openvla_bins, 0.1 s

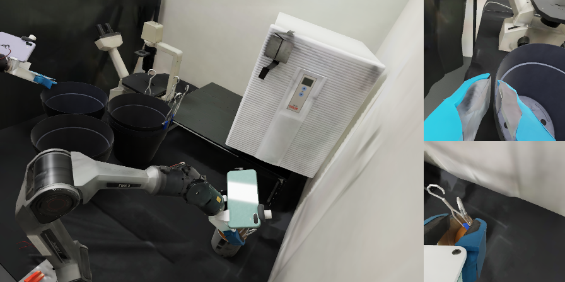R 81 260 814, 47 59 66, -2 76 -65, 41. L -608 -225 1102, 28 5 96, 91 30 -28, 2. Camera 775, 28 -79 -55

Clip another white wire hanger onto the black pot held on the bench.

130 130 130 128 128 128 84 128 128 128 128 128 128 0
